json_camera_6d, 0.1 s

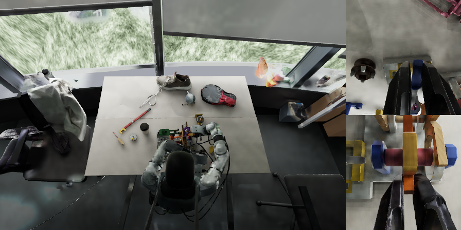R 137 139 1173, -65 38 66, -6 -89 45, 10. L 120 277 1094, -17 23 96, -99 -5 -16, 11. Camera 1154, 2 -46 -89
{"right": {"position": [0.137, 0.139, 1.173], "rotation": [-0.756, -0.259, -0.602, -0.058, -0.889, 0.455], "gripper": 0.010}, "left": {"position": [0.120, 0.277, 1.094], "rotation": [-0.007, 0.973, -0.231, -0.986, -0.045, -0.160], "gripper": 0.011}}

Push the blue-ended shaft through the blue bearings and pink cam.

{"right": {"position": [0.137, 0.139, 1.173], "rotation": [-0.757, -0.260, -0.600, -0.056, -0.888, 0.455], "gripper": 0.000}, "left": {"position": [0.118, 0.273, 1.097], "rotation": [-0.008, 0.973, -0.230, -0.986, -0.045, -0.159], "gripper": 0.000}}
